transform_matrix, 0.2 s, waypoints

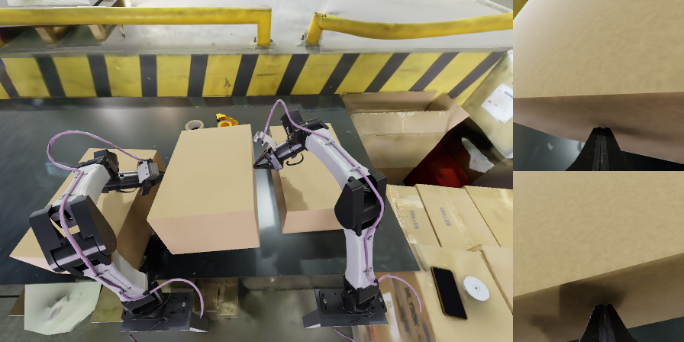R 385 -17 267, -8 82 -57, 92 -15 -35, 0. L 368 301 239, 42 -82 -40, -89 -28 -35, 0. Camera -98 -6 839, 63 -1 -78, -2 -100 0
right matrix: 0.376 0.923 -0.085 0.385 0.553 -0.150 0.820 -0.017 0.744 -0.355 -0.566 0.267; gripper: 0.000
left matrix: -0.173 -0.892 0.418 0.368 -0.503 -0.285 -0.816 0.301 0.847 -0.351 -0.400 0.239; gripper: 0.000

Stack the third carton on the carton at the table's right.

right matrix: 0.324 0.933 -0.154 0.377 0.513 -0.036 0.857 0.002 0.795 -0.357 -0.491 0.308
left matrix: -0.202 -0.905 0.374 0.361 -0.323 -0.299 -0.898 0.275 0.924 -0.302 -0.232 0.296
